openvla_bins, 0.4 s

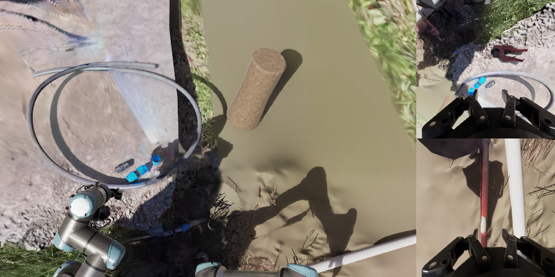R 677 878 1637, -8 47 88, -12 -88 46, 65. L -404 206 1219, -7 1 100, -98 -21 -6, 66. Camera 1835, 16 -48 -86

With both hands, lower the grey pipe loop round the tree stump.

66 59 111 153 126 122 188 128 128 128 128 128 128 190
